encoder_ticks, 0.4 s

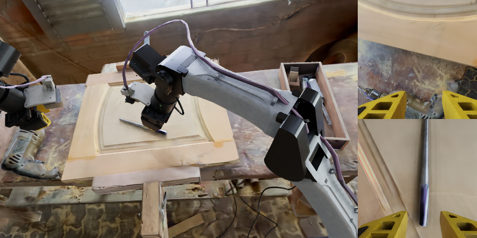R joints 49 134 135 -66 -8 -15, 342 -3 172, 18 41 -90, 91 -41 -1, 31. L joints -22 98 100 -74 2 54, 341 284 234, 28 -14 -95, -94 -24 -24, 34. Camera -47 -112 666, 61 6 -79, -4 -99 -11
2605,3570,3586,1296,1960,1876,31,1794,3158,3187,1200,2066,2666,34

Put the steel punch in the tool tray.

2615,3682,3715,1234,1989,1896,30,1793,3161,3187,1199,2066,2667,34
